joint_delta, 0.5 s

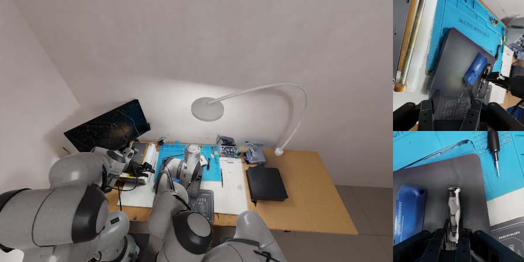R joints -67 -54 107 -135 73 124 7, 388 -31 41, -1 0 -100, -34 -94 0, 18. L joints 35 -17 -32 -162 -69 129 43, 366 215 146, 14 -60 -79, 19 -76 62, 54. Camera -84 -49 1086, 65 0 -76, 4 -100 3

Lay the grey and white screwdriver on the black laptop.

R498497503504506507501482 L500500500500500500500501
